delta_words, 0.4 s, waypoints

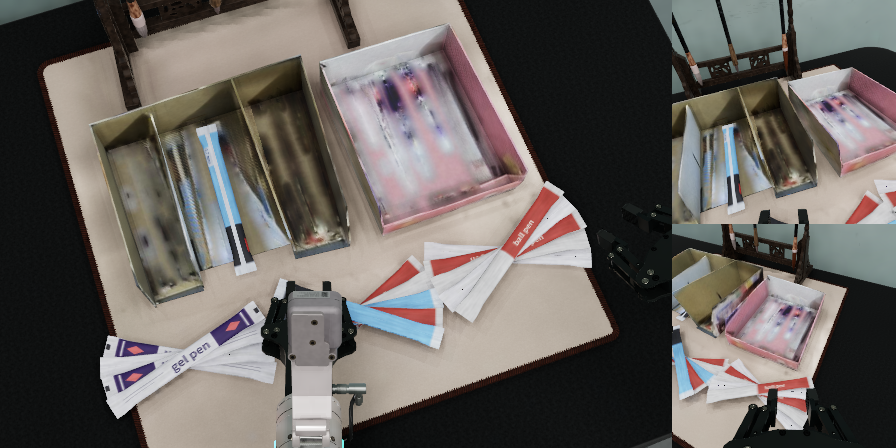R 264 852 289, -61 47 64, 72 -1 69, 28. L -27 933 249, -2 47 88, 100 4 0, 28. Camera 1000, 0 95 33, 100 0 0

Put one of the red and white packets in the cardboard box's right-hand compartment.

R right 0 tipaway 0 close 1 L right 107 down 1 near 11 cw 28 tipleft 4 open 1
